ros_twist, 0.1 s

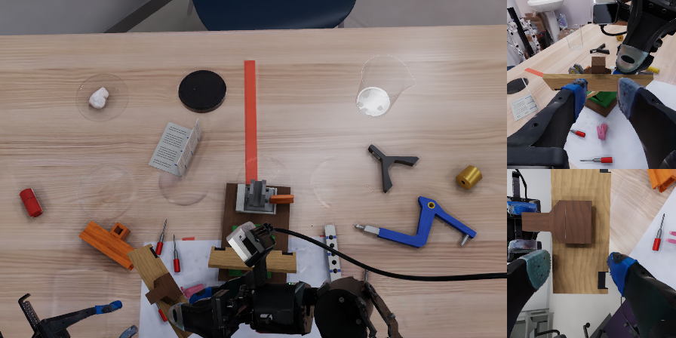R 181 85 157, 6 93 -35, 36 -35 -86, 49. L 168 149 196, 54 -84 -3, -83 -53 -14, 25. Camera 125 2 814, 33 -1 -94, -3 -100 0

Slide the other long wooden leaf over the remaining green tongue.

right_twist: {linear: {x: 0.000, y: 0.000, z: 0.000}, angular: {x: 0.00, y: 0.00, z: 0.00}}
right_gripper: {position: 0.038}
left_twist: {linear: {x: 0.007, y: -0.017, z: 0.004}, angular: {x: 0.00, y: 0.00, z: 0.00}}
left_gripper: {position: 0.026}
